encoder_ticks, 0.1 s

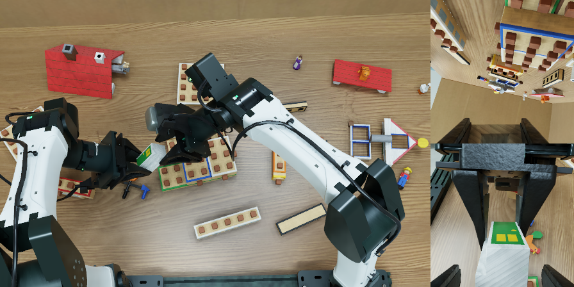R joints 39 111 95 -47 -50 -46, 272 132 212, -27 77 -57, 96 20 -17, 53. L joints 13 93 66 -78 49 -86, 253 178 165, 1 -77 -64, 97 17 -20, 31. Camera 34 36 906, 34 -1 -94, -3 -100 0
2496,3314,3132,1508,1474,1524,53,2195,3102,2795,1164,2604,1069,31

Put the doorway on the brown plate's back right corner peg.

2497,3319,3118,1510,1488,1536,53,2196,3107,2782,1167,2618,1068,0
